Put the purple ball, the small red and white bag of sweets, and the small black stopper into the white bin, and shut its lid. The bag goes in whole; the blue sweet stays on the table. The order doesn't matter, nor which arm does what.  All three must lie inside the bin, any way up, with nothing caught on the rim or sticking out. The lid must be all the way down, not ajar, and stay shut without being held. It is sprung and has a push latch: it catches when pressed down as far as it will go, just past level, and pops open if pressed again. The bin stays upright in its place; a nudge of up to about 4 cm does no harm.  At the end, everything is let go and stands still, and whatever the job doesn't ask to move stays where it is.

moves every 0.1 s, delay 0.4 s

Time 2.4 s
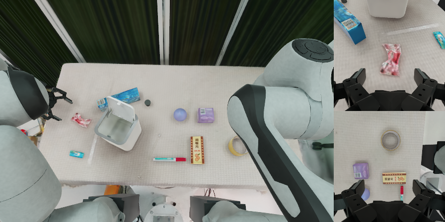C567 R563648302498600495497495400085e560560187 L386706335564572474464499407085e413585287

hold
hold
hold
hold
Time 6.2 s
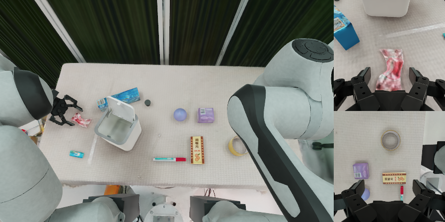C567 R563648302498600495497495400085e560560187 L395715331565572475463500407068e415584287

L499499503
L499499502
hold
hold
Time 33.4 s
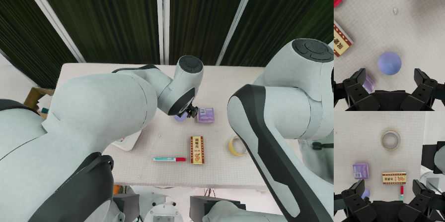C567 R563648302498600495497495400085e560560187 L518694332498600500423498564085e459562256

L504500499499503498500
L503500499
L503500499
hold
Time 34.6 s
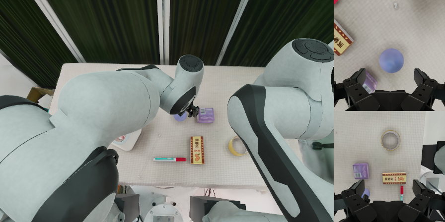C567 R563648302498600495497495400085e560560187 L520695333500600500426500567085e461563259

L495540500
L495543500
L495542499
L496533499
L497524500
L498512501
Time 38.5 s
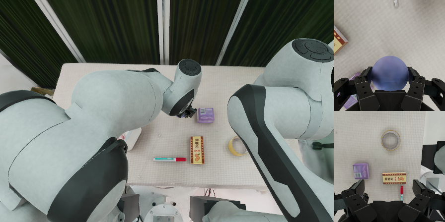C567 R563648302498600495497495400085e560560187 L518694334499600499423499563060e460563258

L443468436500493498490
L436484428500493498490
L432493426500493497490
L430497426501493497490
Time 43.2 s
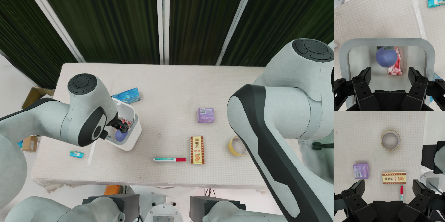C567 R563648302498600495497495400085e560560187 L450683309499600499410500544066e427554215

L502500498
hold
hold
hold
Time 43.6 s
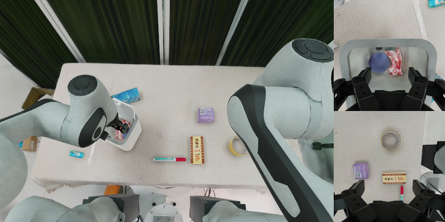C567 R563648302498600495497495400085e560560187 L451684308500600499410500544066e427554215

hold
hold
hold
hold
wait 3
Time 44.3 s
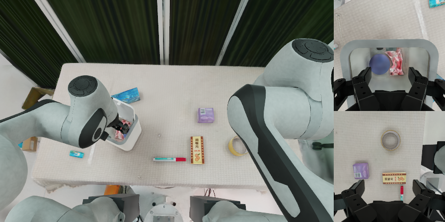C567 R563648302498600495497495400085e560560187 L451684308500600500410500545066e426554215

hold
L500492500
L500485500
L500463501
L500443501
L504422508500499501460
L508410514500499501460
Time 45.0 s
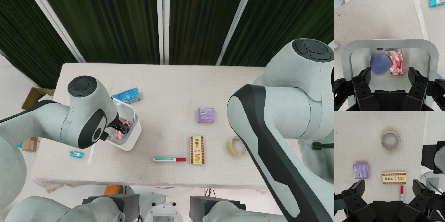C567 R563648302498600495497495400085e560560187 L451683308500600500411500545066e425554213

L512411522500499501460
L516419528499499501460
L523443543498499501460
L529465556497499502467
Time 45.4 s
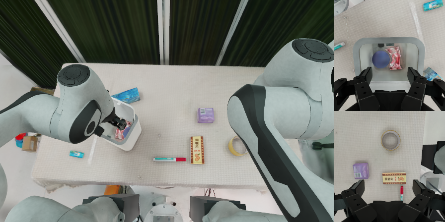C567 R563648302498600495497495400085e560560187 L451666310501600500410500545053e422557205

L530495561496499502477
L530518562494499503487
L524538551494499503500
L519548541495499503500
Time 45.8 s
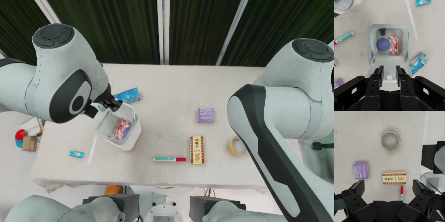C567 R563648302498600495497495400085e560560187 L456644319503600505411501545013e422557204

L512544529497499503500
L508534520498499502500
L506519514
L505508511
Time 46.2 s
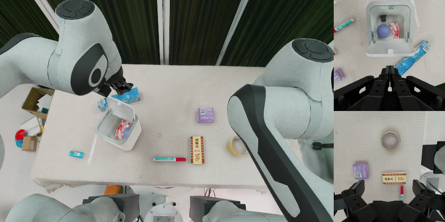C567 R563648302498600495497495400085e560560187 L463650332502600502411501545001e428553219

L502502502
L499501496
L491500479
L484499463
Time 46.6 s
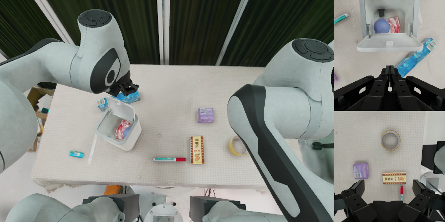C567 R563648302498600495497495400085e560560187 L464658335500600500411500545001e432553227

L477500449
L472501441
L469509439
L469517440
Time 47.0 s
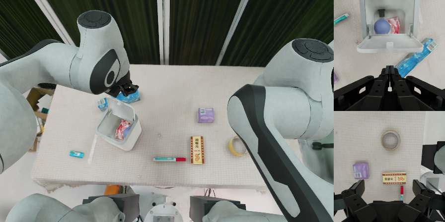C567 R563648302498600495497495400085e560560187 L463658333500600500410500545001e431553225

L472528447e479515452
L476536455e484513464
L482538468
L487537479
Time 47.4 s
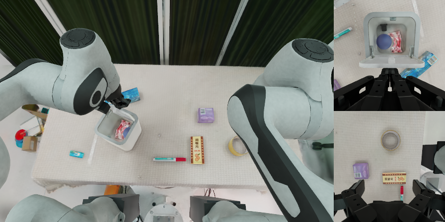C567 R563648302498600495497495400085e560560187 L456660317502600499410502544001e424555211

L490531488
L492526495
L493521498
L493519500500499503499
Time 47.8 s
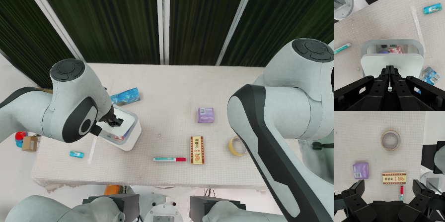C567 R563648302498600495497495400085e560560187 L451670305502600499410503545001e420558202

L492515501500499503499
L492512502499499503499
L492502502500499503499
L492495501500499503499
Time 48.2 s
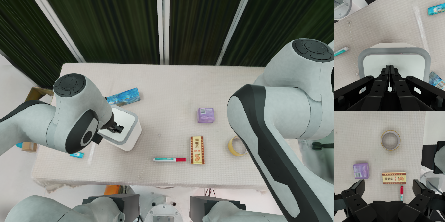C567 R563648302498600495497495400085e560560187 L451675303503600500411503545001e420558202

L492479500499499503540
L491464499499499503540
L490451498500499504540
L491444498500499503540
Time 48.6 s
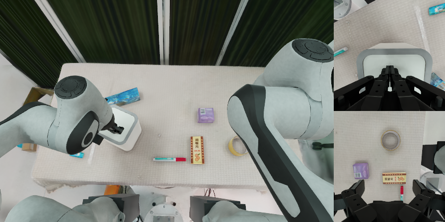C567 R563648302498600495497495400085e560560187 L451676303503600500411503545001e420558201

L492452497501499503540
L493463497500499503540
L494478498500499503540e496506490
L495488499499499503534e498502497
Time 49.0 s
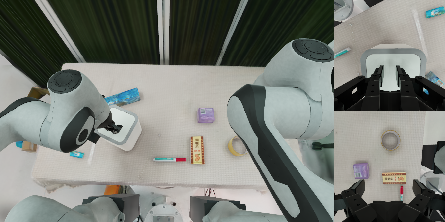C567 R563648302498600495497495400085e560560187 L450667303503600499411503545032e418561196

L495494500499499503525
L495496500498499504516
L495496501498499504506
L495496501498499504500
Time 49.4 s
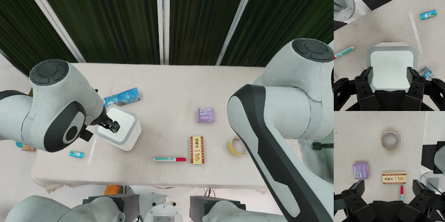C567 R563648302498600495497495400085e560560187 L449658302503600501411502545069e415564190

L496496502499499503500
L497497503
L499498502
hold
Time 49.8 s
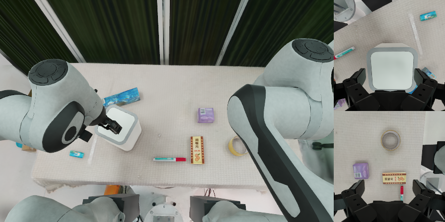C567 R563648302498600495497495400085e560560187 L449658302502600500411502545085e415564190

hold
hold
hold
hold
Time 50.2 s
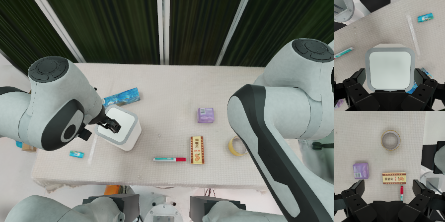C567 R563648302498600495497495400085e560560187 L448657302500600500410500544085e415564190

hold
hold
hold
hold
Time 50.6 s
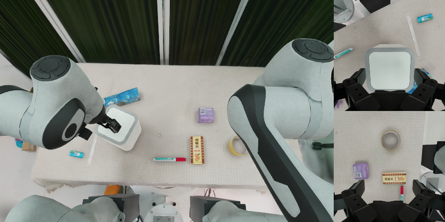C567 R563648302498600495497495400085e560560187 L448657302500600499410500544085e415564191

hold
hold
hold
hold
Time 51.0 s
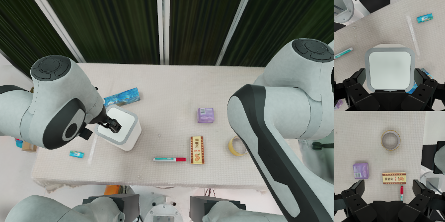C567 R563648302498600495497495400085e560560187 L448657302500600499410500544085e415564191

hold
hold
hold
hold
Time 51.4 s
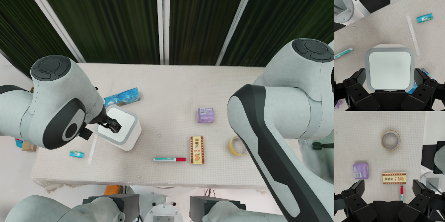C567 R563648302498600495497495400085e560560187 L448657302500600499410500544085e415564191

hold
hold
hold
hold
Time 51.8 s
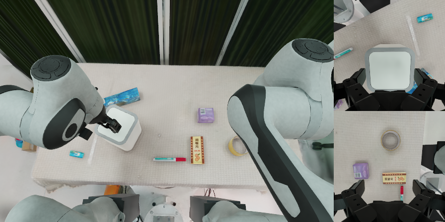C567 R563648302498600495497495400085e560560187 L448657302500600499410500544085e415564191

done
